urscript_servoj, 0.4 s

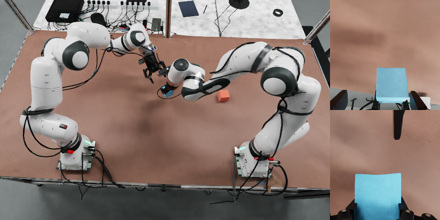R joints 28 19 28 -124 -30 151 48, 349 -14 138, 22 13 -97, 52 -85 0, 54. L joints -15 39 -23 -92 -31 107 -55, 411 51 163, -61 -42 -67, 55 -83 1, 89. Camera -313 5 1175, 45 0 -89, 3 -100 1
servoj([0.4906, 0.3314, 0.4856, -2.1603, -0.5291, 2.6385, 0.8340]) # right
rq_move(101) # right
servoj([-0.2698, 0.6863, -0.3993, -1.6056, -0.5378, 1.8594, -0.9548]) # left
rq_move(1) # left

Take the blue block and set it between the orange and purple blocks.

servoj([0.3606, 0.1769, 0.4822, -2.3796, -0.4508, 2.7470, 0.7687]) # right
rq_move(216) # right
servoj([-0.2632, 0.7180, -0.3753, -1.5219, -0.4934, 1.7866, -0.9666]) # left
rq_move(0) # left
